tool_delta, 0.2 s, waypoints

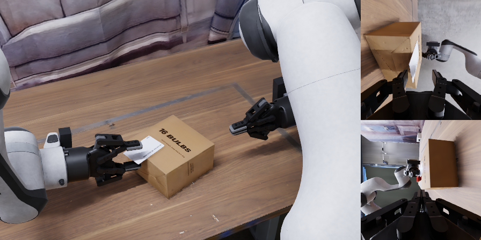R 137 685 820, -94 14 -31, 11 99 10, 1. L -105 703 744, 93 12 34, 11 -99 5, 49. Camera 806, 0 63 78, 100 0 0

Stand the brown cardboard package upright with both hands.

R500500500500500500499 L501497501500500501499
